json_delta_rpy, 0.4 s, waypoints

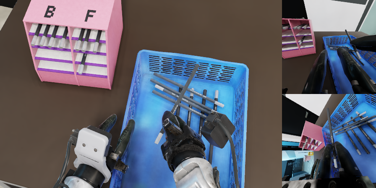R 336 22 130, 76 41 -50, -5 -74 -67, 7. L 299 109 131, 97 -13 -18, -11 -99 12, 23. Camera 77 0 730, 43 14 -89, 30 -95 0

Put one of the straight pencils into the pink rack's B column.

{"right": {"position": {"x": 8.8, "y": 9.6, "z": 15.5}, "rotation": {"roll": 3.5, "pitch": 2.5, "yaw": -2.6}, "grip": 0.00}, "left": {"position": {"x": -17.0, "y": -27.6, "z": 11.4}, "rotation": {"roll": -2.3, "pitch": -1.0, "yaw": -3.9}, "grip": 0.34}}
